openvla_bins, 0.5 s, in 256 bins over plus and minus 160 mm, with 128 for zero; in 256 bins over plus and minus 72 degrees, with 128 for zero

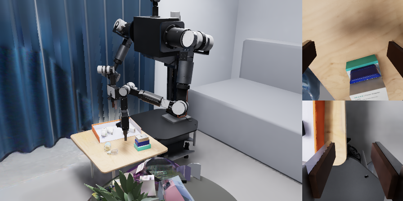R -282 48 2103, 1 94 35, -56 -28 78, 33. L -160 220 1694, 0 94 35, -15 -34 93, 67. Base. Camera 898, 0 -94 -34

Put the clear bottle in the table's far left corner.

128 128 128 128 128 128 118 78 146 109 127 145 134 213 128 128 128
